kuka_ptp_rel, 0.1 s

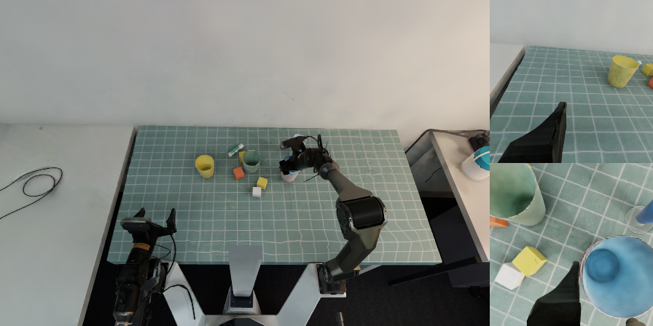R joints 13 97 -64 10 34 -19, 390 -188 104, 38 17 -91, 40 -92 0, 75. L joints -1 -1 0 -7 22 -1, 174 280 152, 94 -9 -32, -6 -99 11, 100. Camera -143 -9 1022, 51 0 -86, 1 -100 0

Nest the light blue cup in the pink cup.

R: PTP_REL {A1 -0.02, A2 -0.09, A3 0.14, A4 0.03, A5 -0.08, A6 -0.04}
R: GRIP(64.6)
